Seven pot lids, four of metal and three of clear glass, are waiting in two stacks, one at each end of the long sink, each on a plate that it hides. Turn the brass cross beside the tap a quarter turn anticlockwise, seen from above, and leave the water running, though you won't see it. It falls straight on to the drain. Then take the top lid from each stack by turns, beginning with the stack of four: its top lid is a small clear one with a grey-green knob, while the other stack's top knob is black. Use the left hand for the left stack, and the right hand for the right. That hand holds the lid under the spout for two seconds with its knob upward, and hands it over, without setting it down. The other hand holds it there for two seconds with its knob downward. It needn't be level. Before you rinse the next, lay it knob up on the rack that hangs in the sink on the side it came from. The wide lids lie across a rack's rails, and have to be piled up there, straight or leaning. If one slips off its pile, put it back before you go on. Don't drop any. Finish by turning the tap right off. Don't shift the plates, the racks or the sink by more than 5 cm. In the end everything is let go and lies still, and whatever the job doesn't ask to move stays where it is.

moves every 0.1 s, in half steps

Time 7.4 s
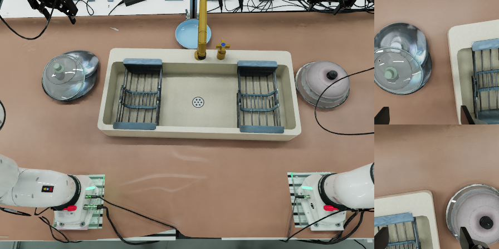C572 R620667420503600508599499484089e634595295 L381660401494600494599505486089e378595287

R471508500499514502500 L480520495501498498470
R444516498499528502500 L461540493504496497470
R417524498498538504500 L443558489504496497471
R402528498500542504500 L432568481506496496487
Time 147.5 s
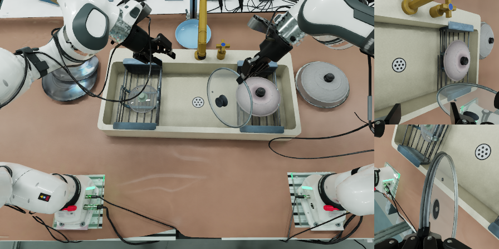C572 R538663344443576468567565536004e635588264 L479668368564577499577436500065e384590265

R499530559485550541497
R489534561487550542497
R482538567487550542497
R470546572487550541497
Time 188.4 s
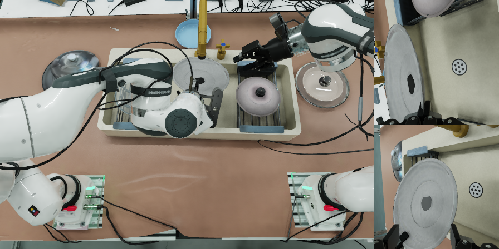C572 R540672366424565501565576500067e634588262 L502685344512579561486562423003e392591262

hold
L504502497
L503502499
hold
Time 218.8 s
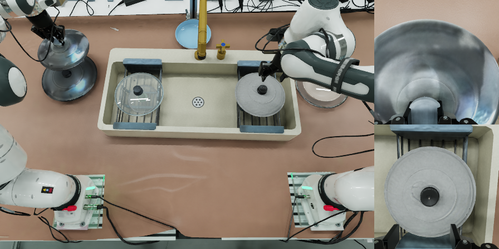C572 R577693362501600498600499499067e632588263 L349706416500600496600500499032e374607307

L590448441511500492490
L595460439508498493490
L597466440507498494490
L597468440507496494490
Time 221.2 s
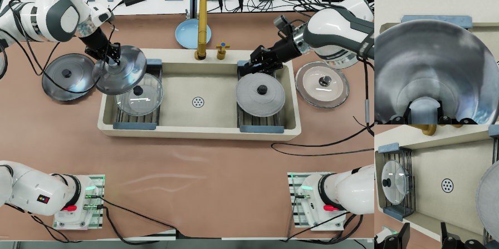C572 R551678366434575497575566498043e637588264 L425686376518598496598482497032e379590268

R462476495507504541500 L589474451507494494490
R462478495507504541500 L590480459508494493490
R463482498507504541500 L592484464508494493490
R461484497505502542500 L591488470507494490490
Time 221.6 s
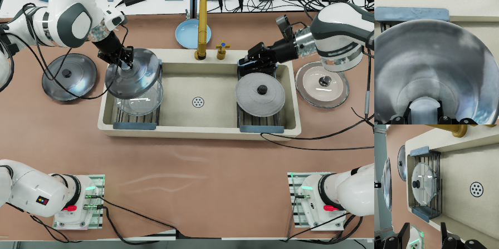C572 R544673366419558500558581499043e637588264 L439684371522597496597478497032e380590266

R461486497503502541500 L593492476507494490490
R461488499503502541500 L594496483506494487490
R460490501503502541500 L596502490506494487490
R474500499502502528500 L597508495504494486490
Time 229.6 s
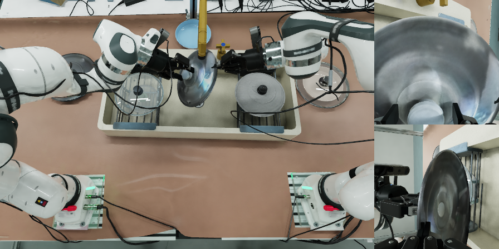C572 R518677367407536502536593500004e628590278 L497691367577563497564423501071e392595280

L496502500
L496502500
L478488499
L461472499
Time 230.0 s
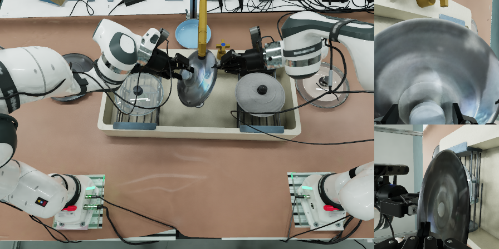C572 R518677367407536502536593500004e628590278 L496691368577564498564423499071e391594280

L445454499
L433440493
R522488486501492494496 L425434486
R544476472500484487496 L421436480
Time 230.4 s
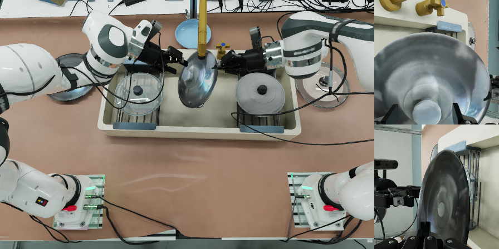C572 R518677366408538499538592501004e629590277 L490684371577564498564423497071e388593277

R565460460500478482496 L419442475494498499500
R577448454501476483496 L418444472493498501500
R581444445503474479496 L418446472493498501500
R579448440505472476496 L420446473493498501500
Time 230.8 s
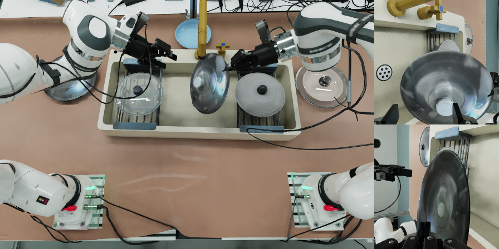C572 R528671359414549487549587508004e634588271 L480676372577564498564423497071e384591271

R569452433507468472496 L440462472495498502500
R560454433507466470496 L460478472495498502500
R543456436508464469496 L476494471495498502500
R531458444511462468496 L485500471493498501500
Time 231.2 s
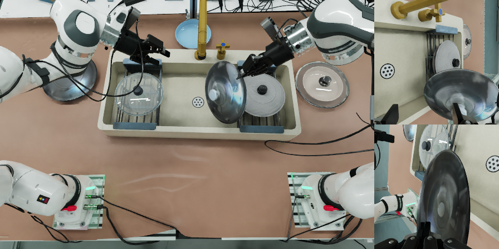C572 R538665348427564475561577521004e639588263 L475672371577564499564423497071e382590268

R511462452513462468496 L486502473493498501500
R496466456515462469496 L488500474493498501500
R479472459517462468496 L488498479
R468478460519460469496 L490496484
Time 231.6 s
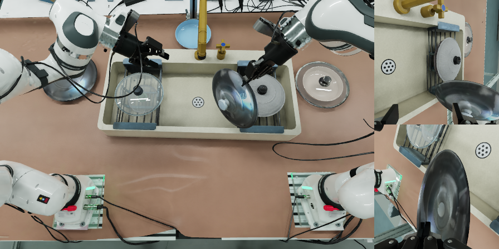C572 R540661339446578469567562539004e639588260 L474672369577564497564423499071e382590267

R455482463521460470496 L494496490
R445486467521460470496 L498498495
R434494476523460471496
R424500482522458473496 L503502504
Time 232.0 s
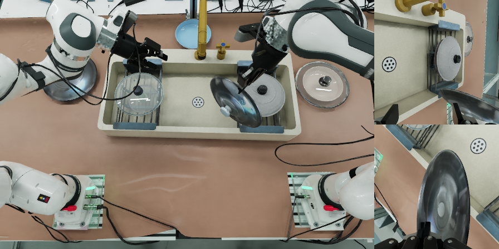C572 R535659332466590472567544560004e636588260 L473672367577564497564423500071e381590264

R415508488524458474496 L504502506
R409512492524458474496 L502502505
R405516495525458474496 L504502506
R402518498525458476496 L504502506
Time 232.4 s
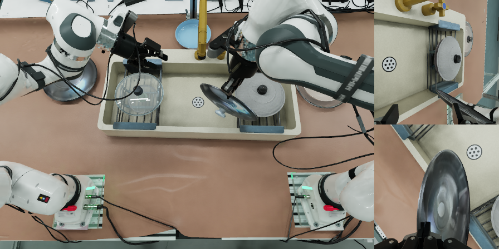C572 R526661328484597482559524577004e630588265 L473672367577564497564423500071e381590264

R401520500526460477496 L504502506
R399524503527460480496 L504502506
R402528507529460481496 L504502506
R403530509531460481496 L504502506
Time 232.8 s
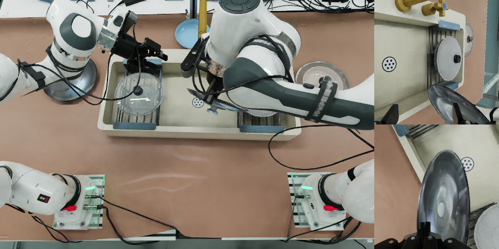C572 R516664327498600498544502590004e622590271 L473672367577564497564423500071e381590265

R406534516532460484496 L504502506
R408536516533460487496 L504500506
R415540522534460489496 L504500506
R422544525536460490496 L502498505
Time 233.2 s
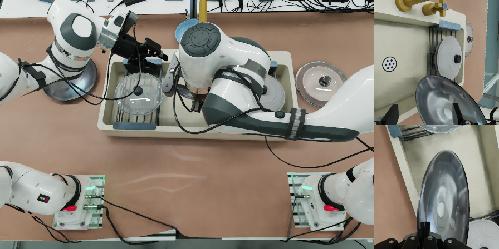C572 R507668328506598518527481594004e615592274 L473672368577564497564423500071e381590265

R435546529537460493496 L502498505
R448548531537460493496
R468552536537460496496
R487554536540460495496
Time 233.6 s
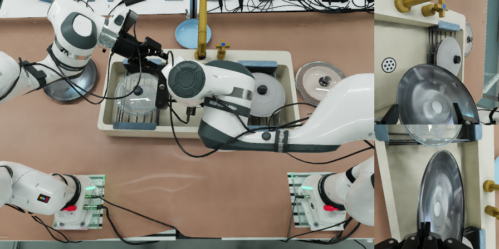C572 R501673334504592539509461591004e613593275 L474672368577564497564423500071e381590266

R509554537539462496496
R528546533537464497496
R538532527529470498496
R543520522524476500496
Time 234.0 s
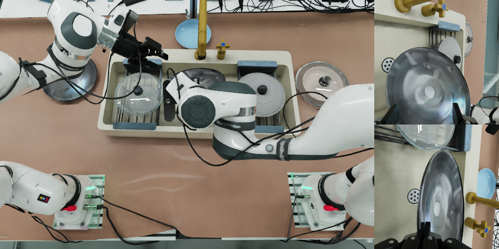C572 R503680339498584555496445584004e615592272 L474672368577564497564423500071e381590266

R541510521520480500496
R534508518515484501496
R526506515511486501496
R521508512509488500496
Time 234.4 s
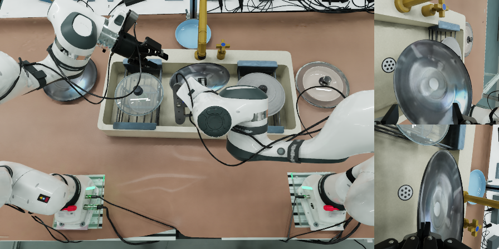C572 R508681342495579560492439579004e620590269 L474672368577564497564423500071e381590266

R515506509508488502496
R515506511508488502496
R515506511508488502496
R512504508506490501496
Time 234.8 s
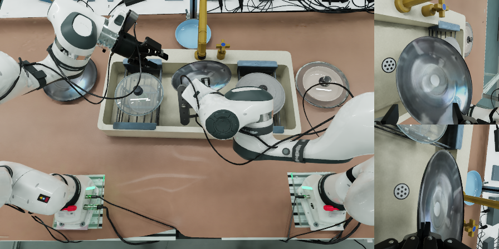C572 R511682343492577563490437577004e622590268 L474672368577564497564423500071e381590266

R506502505504492500496
R501500503504492500496
R497498501504492500496
R496498500503492499496
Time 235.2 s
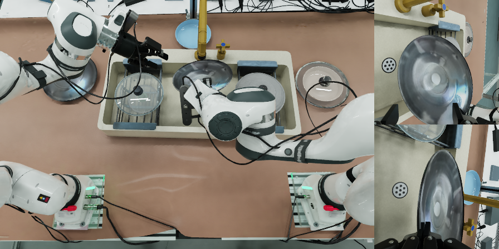C572 R511683343492577564489436576004e623590267 L474672368577564497564423500071e381590266

R496498500503494499496
R497498501502494501496
hold
hold
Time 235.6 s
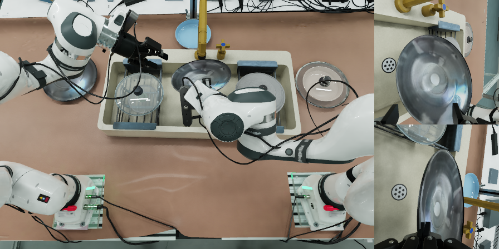C572 R511683343490576564488435575004e623589267 L474672368577564497564423500071e381590266

hold
hold
hold
hold
hold
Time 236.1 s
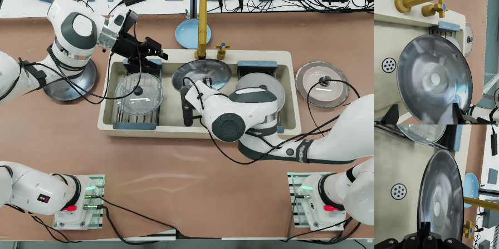C572 R511682344490576564488435575004e623589267 L474672368577564497564423500071e381590266

hold
hold
hold
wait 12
R475492484488508497496
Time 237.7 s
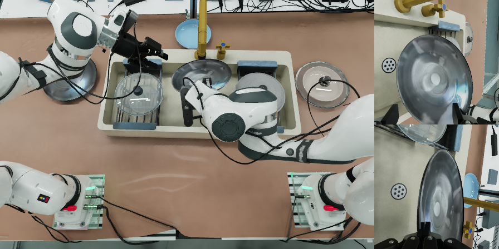C572 R511682343490576564488435575004e623589267 L474672368577564497564423500071e381590266

R450484470478516496496
R436474457467524495496
R423472448459530494496
R431478450453532496496
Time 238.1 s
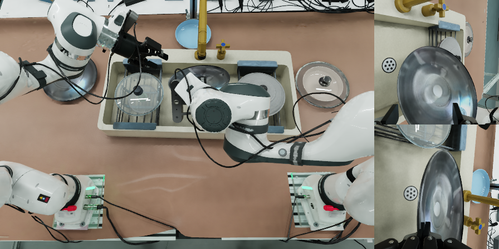C572 R506676337496584554497446584004e620590269 L474672368577564497564423500071e381590266

R441482452451534497496
R461486462450534498496
R477486465450534498496
R497484470451534501496
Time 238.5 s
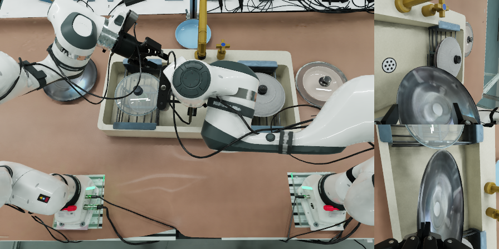C572 R502671331503594533513467593004e614592274 L474672368577564497564423500071e381590266

R512482475452536504496
R528482482453536506496
R539480488454536509496
R553480490454536509496
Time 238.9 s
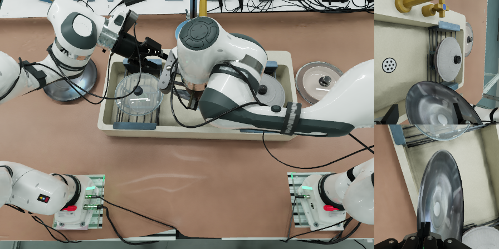C572 R505667329501599511531489595004e615593276 L474672368577564497564423500071e381590266

R564478491455536510496
R574476493458536513496
R580478494459538516496
R587486494461538517496
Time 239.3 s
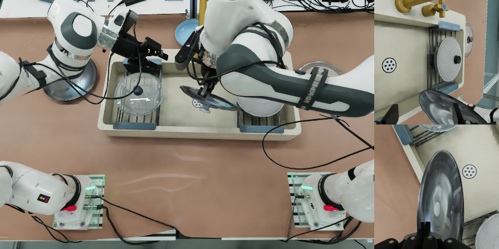C572 R513661330493599491547512587004e620591274 L474672368577564497564423500071e381590266

R590490496460538519496
R589496498462538520496
R586498501463538522496
R582502505464540525496
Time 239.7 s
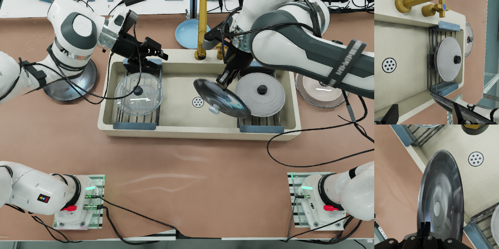C572 R525659333479595477560531574004e628589269 L474672368577564497564423500071e381590266

R574502508463540527496
R565506513466540530496
R555508519468542531496
R543514525470542535496
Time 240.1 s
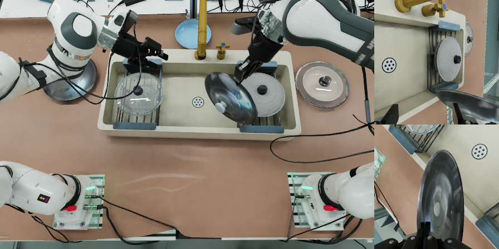C572 R535659338460586469566550555004e634588265 L474672368577564497564423500071e381590266

R535516530472542536496
R522520533474542536496
R514524535476542537496
R499528539478544538496
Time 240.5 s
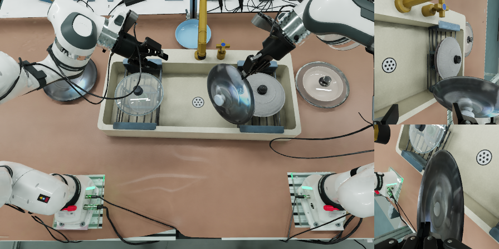C572 R538661345440574470565567536004e637588263 L474672368577564497564423500071e381590266

R488530543478544538496
R474534545479544539496
R464538549481542540496
R448542553482540538496
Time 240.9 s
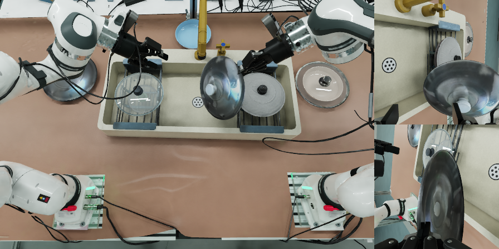C572 R535665353421559481556581519004e637588264 L474672368577564497564423500071e381590266

R438548557483538536496
R432550554485532531496
R429550546488526525496
R434544537489520519496
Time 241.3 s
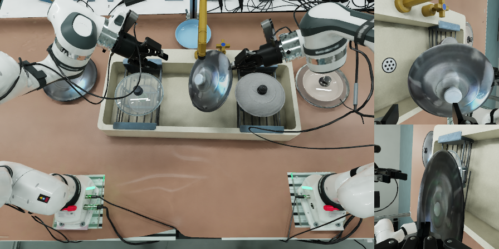C572 R528670361411545493545589508004e634588269 L474672368577564497564423500071e381590266

R450532523490514513496
R455522521492512512496
R457514522492510512496
R457512522492510512496
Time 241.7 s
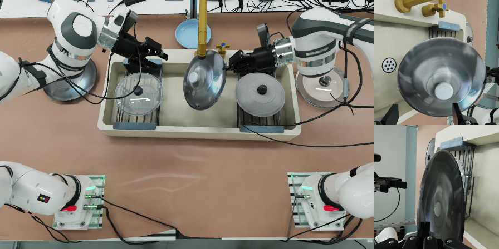C572 R525673363409541497541591505004e632589273 L474672368577564497564423500071e381590266

R457514520493508510496
R460516519493508510496
R460516519493508510496
R460516519491508509496
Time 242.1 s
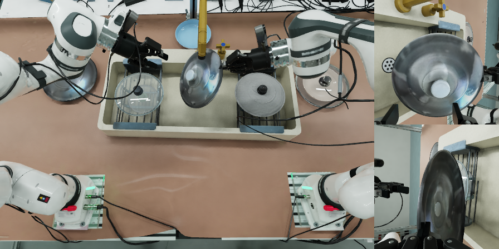C572 R522674365408538500538592504004e630589275 L474672368577564497564423500071e381590265

R460516519492508507496
R466514515493506506496
R470512512493504506496
R476510509493504506496
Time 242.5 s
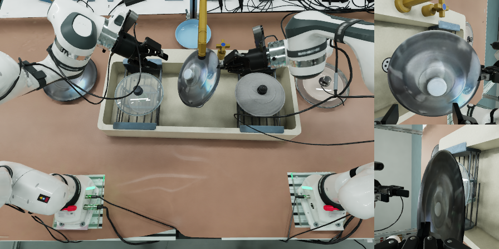C572 R520675366407537501537593503004e629590276 L474672368577564497564423500071e381590265

R476508509493504506496
R479508508493502506496
R479508508494502504496
R481510507494502504496
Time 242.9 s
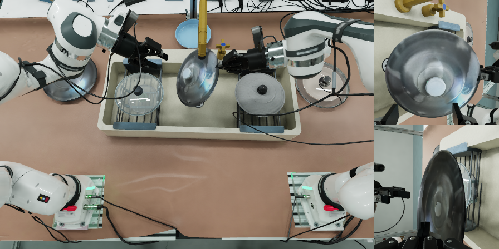C572 R519676366407536501536593501004e629590277 L474672368577564497564423500071e381590265

R487508505
R493504506
hold
R504494502
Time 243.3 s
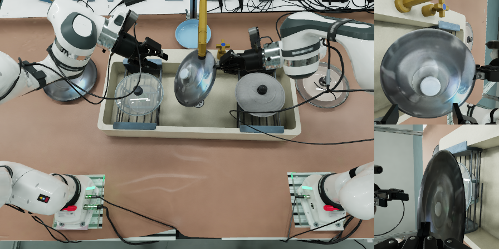C572 R517677367406535501535594499004e627590279 L474672368577564497564423500071e381590265

R505494498
R504494495
R503496495
R502496492
R503496493
R503496493
R503496495
R503496495
R503496495 L523516498502498501500
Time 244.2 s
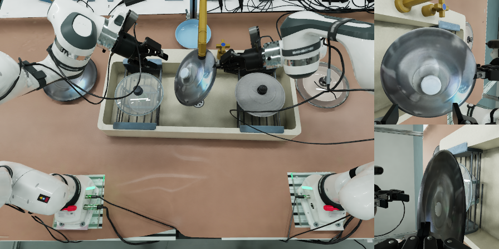C572 R517677368406535502535594500004e627590279 L474672368577564497564423500071e382590265

R503496495 L546534497503496504500
R503498495 L569550495505494504500
R503500495 L584560495505494504500
R503502495 L567548499
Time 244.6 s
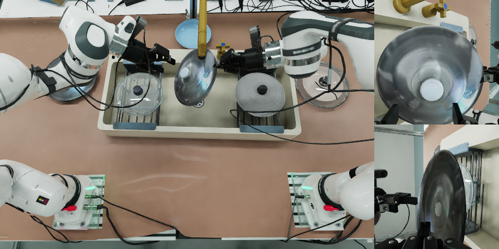C572 R517676367406535502535594500004e628590279 L481677366575567502567425498071e383590266

R503502495 L563548503499496502500
L556542509497494501500
L557538511
L548528511
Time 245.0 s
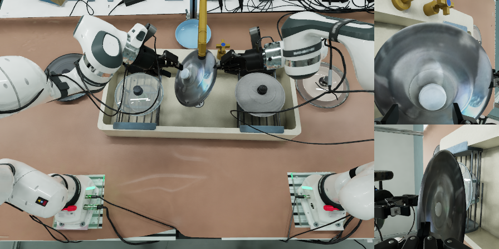C572 R517677367406535501535594500004e628590279 L487683365573568504568427498071e386591269

L548524511498496499500
L544520514
L546516515
L547516513
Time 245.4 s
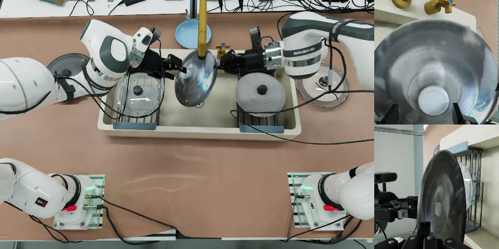C572 R517677367406535501535594500004e628590278 L490686365572569505569428498071e387591270

L546514515497496496500
L543514516
L543514516
L543514516
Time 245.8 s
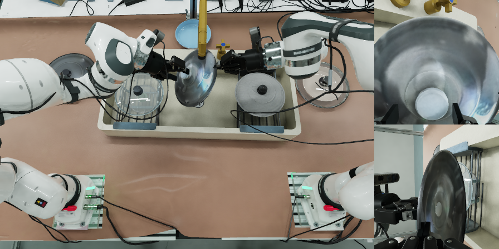C572 R517677367406535501535594500004e628590278 L492688365571570506570428498071e388592272

L539510516
L534506516
L530504516
L528502515
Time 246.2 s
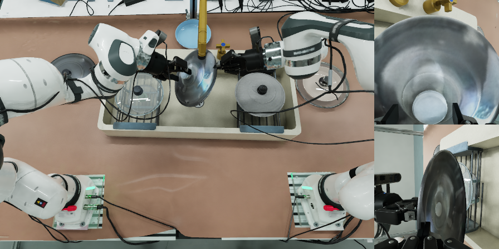C572 R517677367406535501535594500004e628590278 L494689365572569506569428498071e390592273

L524502514
L516504512
L507502508
L498500504
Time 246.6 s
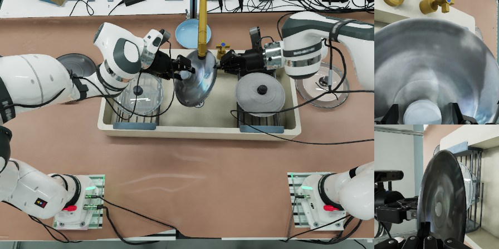C572 R517677367406535501535594500004e628590278 L497690367573568506568427500071e391593276

L493496501
L492496498
L494496495
L496496494
